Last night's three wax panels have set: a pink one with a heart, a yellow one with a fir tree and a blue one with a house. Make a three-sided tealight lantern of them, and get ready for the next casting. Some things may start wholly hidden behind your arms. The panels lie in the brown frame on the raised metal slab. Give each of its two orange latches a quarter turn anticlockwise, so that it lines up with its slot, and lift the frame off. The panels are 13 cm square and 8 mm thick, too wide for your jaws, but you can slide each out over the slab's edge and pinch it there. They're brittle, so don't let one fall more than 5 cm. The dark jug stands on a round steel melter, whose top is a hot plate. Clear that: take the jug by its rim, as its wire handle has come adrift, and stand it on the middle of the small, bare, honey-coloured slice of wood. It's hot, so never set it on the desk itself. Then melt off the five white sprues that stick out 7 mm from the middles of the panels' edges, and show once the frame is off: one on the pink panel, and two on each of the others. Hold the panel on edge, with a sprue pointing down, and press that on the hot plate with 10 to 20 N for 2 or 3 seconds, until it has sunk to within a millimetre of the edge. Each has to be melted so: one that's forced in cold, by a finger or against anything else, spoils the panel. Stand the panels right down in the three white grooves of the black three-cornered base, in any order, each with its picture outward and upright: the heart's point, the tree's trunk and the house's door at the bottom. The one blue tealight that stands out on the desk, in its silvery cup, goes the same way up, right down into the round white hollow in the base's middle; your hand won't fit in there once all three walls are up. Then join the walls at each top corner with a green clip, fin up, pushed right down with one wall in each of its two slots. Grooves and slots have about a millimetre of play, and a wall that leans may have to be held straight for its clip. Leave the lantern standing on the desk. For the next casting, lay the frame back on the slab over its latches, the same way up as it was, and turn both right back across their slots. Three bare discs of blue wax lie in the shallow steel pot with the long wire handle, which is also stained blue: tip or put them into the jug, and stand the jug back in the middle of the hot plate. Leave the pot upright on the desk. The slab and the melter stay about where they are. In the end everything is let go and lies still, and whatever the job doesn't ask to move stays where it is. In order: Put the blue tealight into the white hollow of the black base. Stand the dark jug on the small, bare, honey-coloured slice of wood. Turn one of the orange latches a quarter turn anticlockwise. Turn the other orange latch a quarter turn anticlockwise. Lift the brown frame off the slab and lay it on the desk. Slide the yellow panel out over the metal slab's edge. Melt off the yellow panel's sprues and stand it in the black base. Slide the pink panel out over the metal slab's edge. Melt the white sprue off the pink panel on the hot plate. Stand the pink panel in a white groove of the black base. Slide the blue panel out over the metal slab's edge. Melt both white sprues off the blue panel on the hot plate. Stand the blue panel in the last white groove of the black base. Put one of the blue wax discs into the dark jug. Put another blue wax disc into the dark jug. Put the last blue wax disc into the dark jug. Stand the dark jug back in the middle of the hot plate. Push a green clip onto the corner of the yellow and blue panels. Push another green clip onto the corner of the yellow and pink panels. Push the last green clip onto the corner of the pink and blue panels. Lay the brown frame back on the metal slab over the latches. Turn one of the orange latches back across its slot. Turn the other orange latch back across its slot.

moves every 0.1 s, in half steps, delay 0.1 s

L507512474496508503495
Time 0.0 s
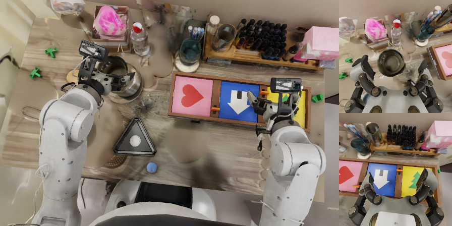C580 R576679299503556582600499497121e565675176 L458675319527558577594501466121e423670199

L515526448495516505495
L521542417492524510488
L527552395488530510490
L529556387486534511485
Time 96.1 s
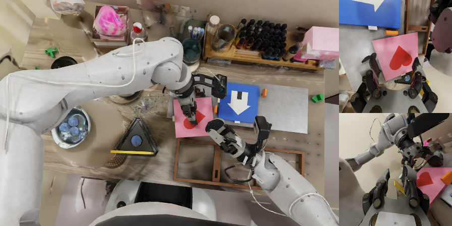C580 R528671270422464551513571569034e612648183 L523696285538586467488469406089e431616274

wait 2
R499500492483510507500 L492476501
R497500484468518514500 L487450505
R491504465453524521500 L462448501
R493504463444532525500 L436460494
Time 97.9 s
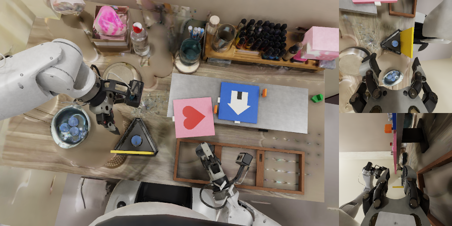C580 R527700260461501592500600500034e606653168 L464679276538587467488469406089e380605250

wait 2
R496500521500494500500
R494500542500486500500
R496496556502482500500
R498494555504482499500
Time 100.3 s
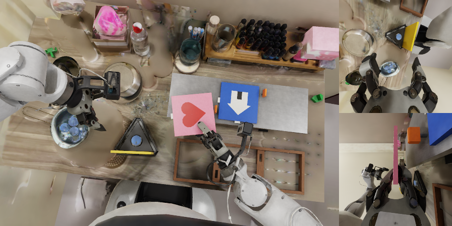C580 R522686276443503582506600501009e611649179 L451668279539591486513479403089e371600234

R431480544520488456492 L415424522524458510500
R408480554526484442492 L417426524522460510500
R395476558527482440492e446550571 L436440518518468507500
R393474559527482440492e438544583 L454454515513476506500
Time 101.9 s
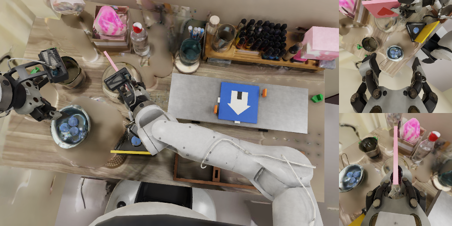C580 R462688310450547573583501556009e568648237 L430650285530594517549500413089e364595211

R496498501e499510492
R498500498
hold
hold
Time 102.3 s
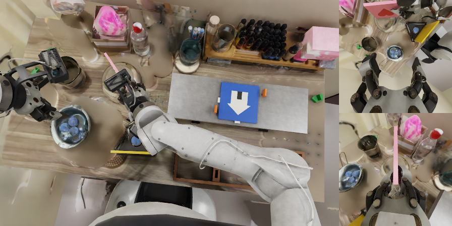C580 R462689310450547573583500556009e567650236 L430650285530594517549500413089e364595211

hold
R500502500
R500508500
R500508500
R500508500
R500506500
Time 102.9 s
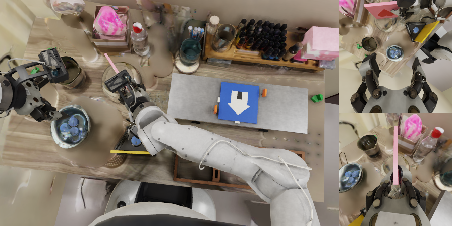C580 R462690310450547573583501556009e567650236 L430650285530594517549500413089e364595211

R500508500
R502510500
R502510498
R502510498
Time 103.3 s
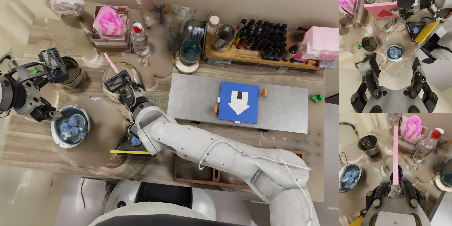C580 R462690310450546573583501556009e566651236 L430650285530594517549500413089e364595211

R502512498e500512490
R502512498e500512490
R504512497
R504512497
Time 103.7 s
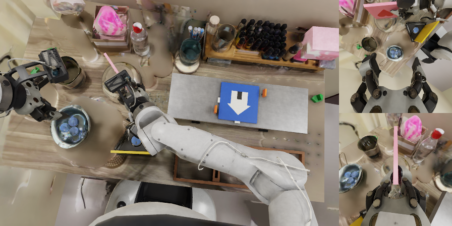C580 R461690310450545574583500556009e566652235 L430650285530594517549500413089e364595211

R504514497
R504514497
R504514497
R504514497
R504514497
R504514497
R504514497
R504514497
R503514495
R503514495
R504514497
R504516497
R503516495
R503516495
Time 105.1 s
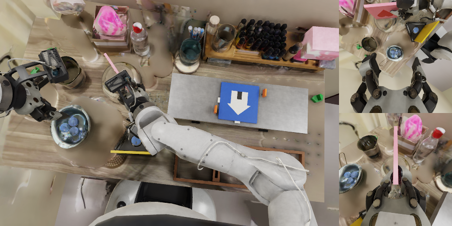C580 R461690310449545574583501556009e566652234 L430650285530594517549500413089e364595211

R503516495
R503516495
R503516495
R503516495e500510490
R503516495e500510490
R505516495
R505514495
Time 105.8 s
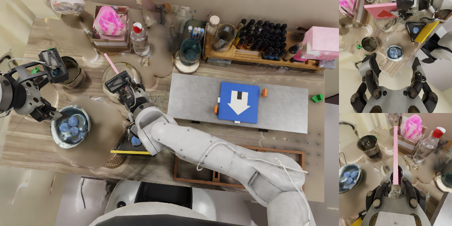C580 R461691310449545574583500556009e565653233 L430650285530594517549500413089e364595211

R505514495
R505514495
R505514495
R503514495
R504512497
R504512497
R504512497
R504510497
R504510497
R504510497
R504510497
R504510497
R504510497
R504510497
R504510497
R504510497
R504510497
R504510497
R504510497
R504510497
R504510497
R504510497
R504510497
R504510497
R504510497
R502510500495500497492
R502510500
R502508500
R502508500
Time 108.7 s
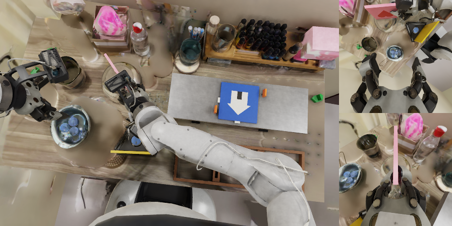C580 R461691310450546573583501556009e565653233 L430650285530594517549500413089e364595211

R502506500
R502504500
R504502499
R502500500
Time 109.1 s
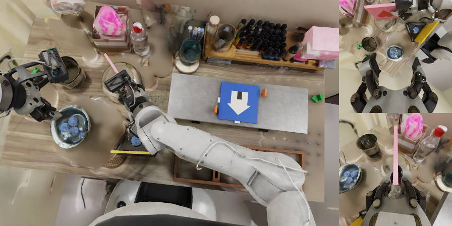C580 R461691310450547573582501557009e565653234 L430650285530594517549500413089e364595211

R502496500
R502494500
R502492502
R502490502
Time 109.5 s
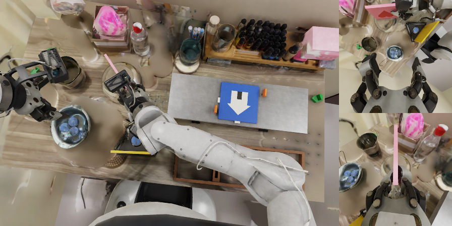C580 R461691310450548572582501557009e565653234 L430650285530594517549500413089e364595211

R503466504500500500492
R503440506
R508426509494500503492
R514426510487502508492e514486510
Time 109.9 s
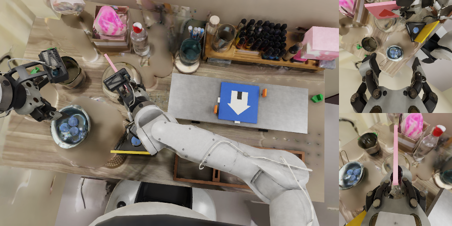C580 R462687309450552570582502557009e567651235 L430650285530594517549500413089e364595211

R532434510470506514492e521490502 L513510516518500497492
R544442506457508518492 L527522534534498496492e499482474
R555440510449508520492 L543540545552496494478e500478469
R561434513447508520492 L553550555564496492482
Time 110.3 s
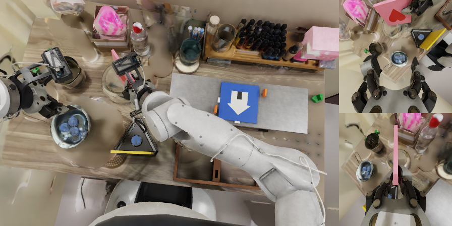C580 R469679307447566554583525550009e571648237 L434652292532588536552516416080e364594209

R564432516444510519492 L560558550566498492473
R566436516444510519492 L562560549566498492482
R565436518444512519492e505470517 L576556524563498488478
R566438516444512519492e504464522 L586554504561500489486
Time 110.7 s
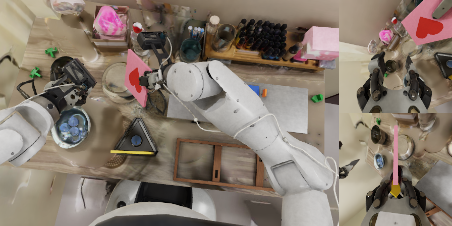C580 R481670305440576524580554528009e575642240 L444659306533554577558553438049e365596213

R558438514443510521492 L606546460559502487489
R559440513444510519492 L619536429556502485495
R550450515456510514492 L629524405552504484500
R535458512465508511492 L625512399555498479500e580730436
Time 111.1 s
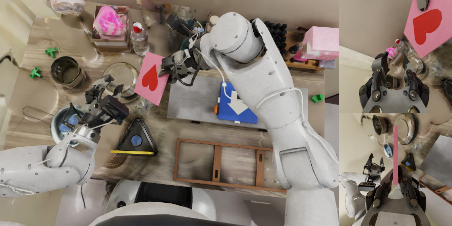C580 R493660305431572495572569496009e576635244 L464663301537514592561570464036e372617230

R516474509483504505492e513460514 L609510400549496479500e584710405
R504484509e518466509 L590510408543492480500e589678388
R506494509 L548514442524490487500e560606417
R503494507 L511520482502494498500
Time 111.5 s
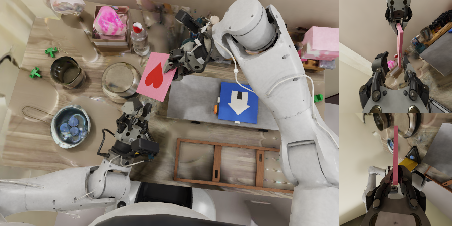C580 R496657305428568487569571485009e577629246 L483663285537482591569571486035e384647221

R499492506 L496502503
R499492506
R499490506
R499490506
R499492504
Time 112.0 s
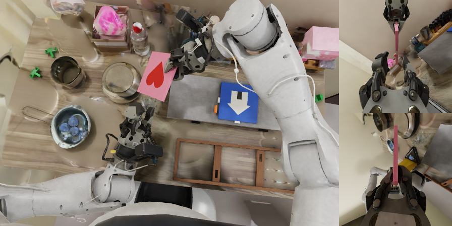C580 R497657306428568487569570486009e577629246 L483665284536482592569571487035e386650217

R499494504
R499494504
R498494502
R498494502
R498494502
R498496502
R498496502
R500496502
R500496502
R498496502
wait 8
L505498517
L513494534500500498500
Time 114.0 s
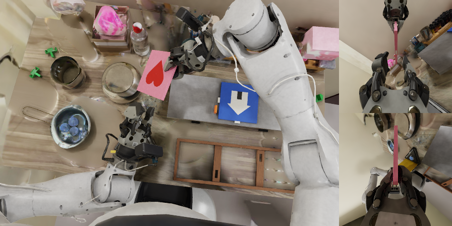C580 R496656306428568488569571486009e577628246 L483664285536482592569571487035e387650217

L516492542
L516492544502502498500e517516495
L516492544e518520486
L508496543
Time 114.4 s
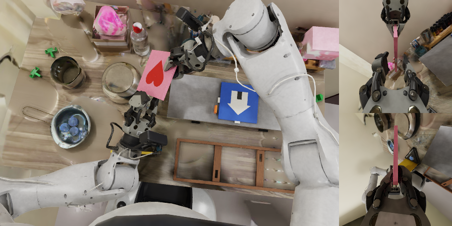C580 R496656306428568488569571486009e577628246 L487662293537481591570570486035e389652220

L512496542502500498500
L514494544e524520499
L509496529502500500464e518516488
L498502511500498498464
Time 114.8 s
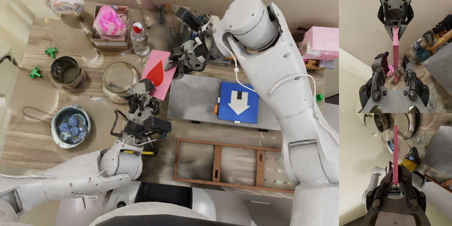C580 R496656306428568488569571486009e577628246 L490661301537479590570570487029e392655220

L500506500500500500477
L500504500500500500492
L500504500498500500492
L500504500498500500492
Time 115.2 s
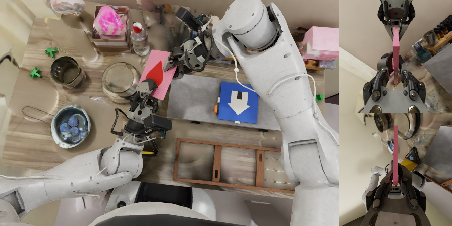C580 R496656306428568488569571486009e577628246 L490661301537479590570570487008e393656219

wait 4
R502500500500500500526
R502500500500500500527
R500500500500500500521
R500502500500500500505
L500496500
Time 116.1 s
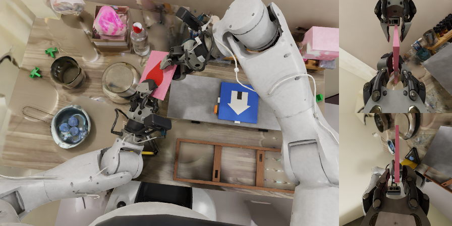C580 R496656307428568488569571486033e578628246 L490662302537480591570570486008e393655219

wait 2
R523480502
R546458506
R561444513 Le508512476
R562444515e543440500 Le510514468
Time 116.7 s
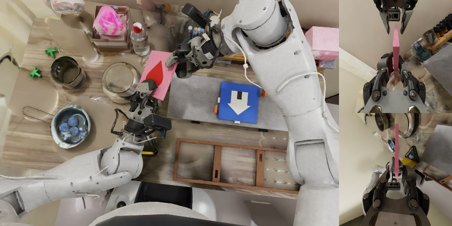C580 R502651307428568488569571487034e580625246 L490662301538480591570570486008e393656219

R541470511 L494520503484496499492
R522492508 L495536507467496498492
R504504499 L496554509451494497492
Re512478498 L494566509439494499492e504504491
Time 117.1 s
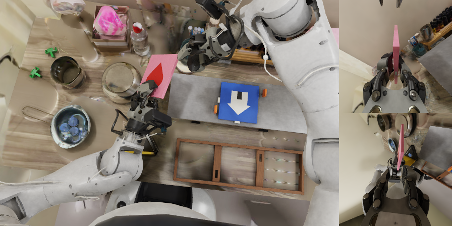C580 R508645308428568488569571487034e585618246 L489668302536496593570567476008e394657215

Re514472499 L492570510435494498492e509506496
R509504502 L490564510436492496492
R506502501 L484558503435490498492
L479546496435490500492
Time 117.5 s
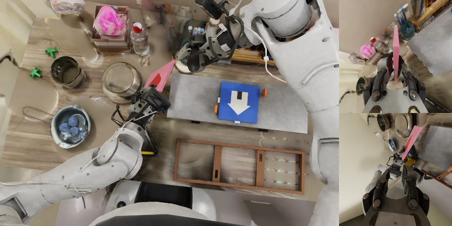C580 R508645308428568488569571487034e586615246 L487685303531542586572548451008e395658216

Re508480499 L463526478438488506492
Re510474498 L447512465439486511492
R506504501 L439498448441484513492
R504502501 L432490442442482515492
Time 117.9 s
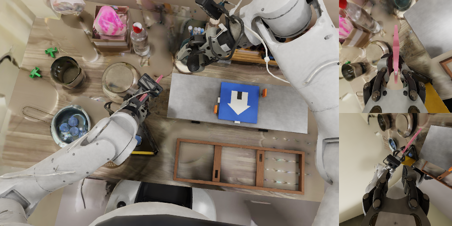C580 R508645308428568488569571486034e587612246 L477693296519579558575526440008e396655223

L431490438440484515492
L414490445443488523492
Re506480499 L413490451447486522492e455348586
Re506476499 L422492454449486520492
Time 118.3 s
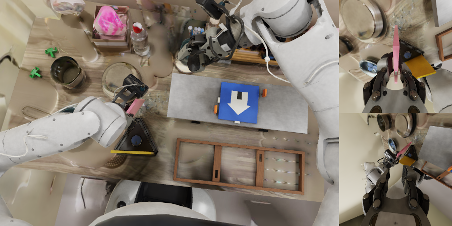C580 R507645308427568488569571486034e587611246 L464693280506598518581506441008e386634244

R507504503 L455508466464490515492
R504502501 L482524471478494510492
L511534470489498504492
L522538476
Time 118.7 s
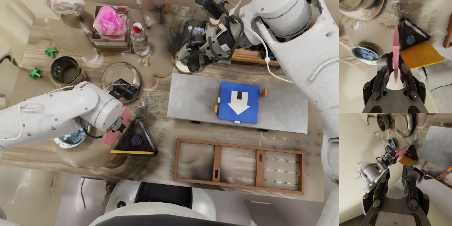C580 R508645308428568488569571486034e588609246 L456695273496600495584501446008e385622250

Re504486499 L515526485e513500514
Re504486499 L504510491e506490511
R504502501
hold
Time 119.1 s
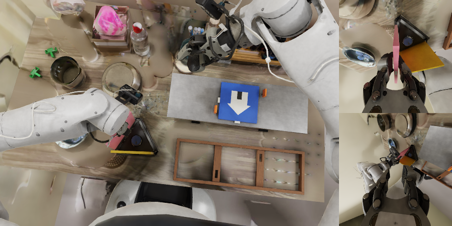C580 R508645308428568488569571486034e588607246 L459699270496600494584500446008e387623252

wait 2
L502502498
L506504497
L509506496498500502492
L509506496e512482520
